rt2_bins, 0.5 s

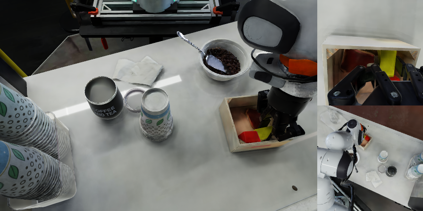R 566 293 35, 25 6 -97, 94 21 25, 32. Camera 745 21 532, -46 -1 -89, 0 100 -2

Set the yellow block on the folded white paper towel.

0 125 117 188 128 130 126 218
